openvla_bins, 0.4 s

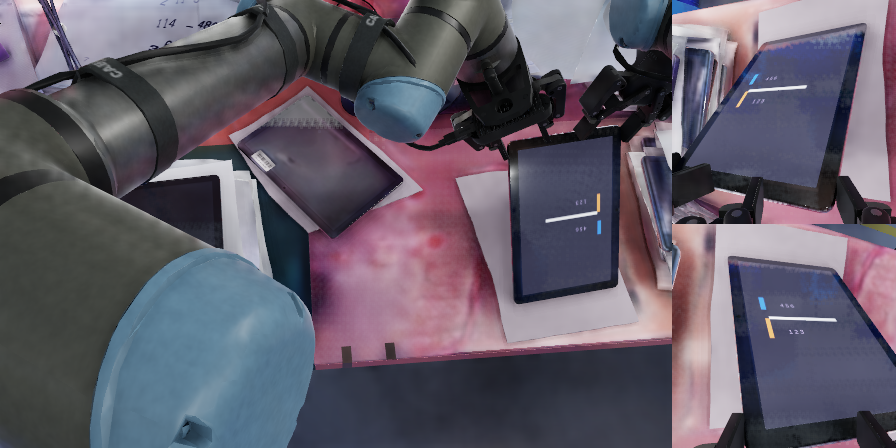R 361 -121 790, -30 60 74, -92 2 -39, 74. L 251 -109 779, 49 46 74, -87 35 35, 52. Camera 826, 0 -46 -89

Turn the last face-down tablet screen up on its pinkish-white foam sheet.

126 124 144 133 128 128 214 126 125 143 134 127 128 149
